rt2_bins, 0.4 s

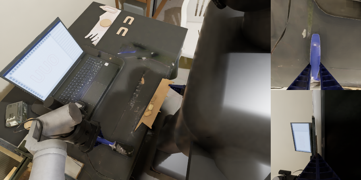R 81 -207 12, 99 -12 -5, -5 1 -100, 2. L 306 181 19, -22 -2 -97, 9 -100 0, 19. Camera 132 204 698, 15 -42 -90, -94 -35 0

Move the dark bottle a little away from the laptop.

0 130 126 126 127 126 126 255 128 128 127 128 128 128 255
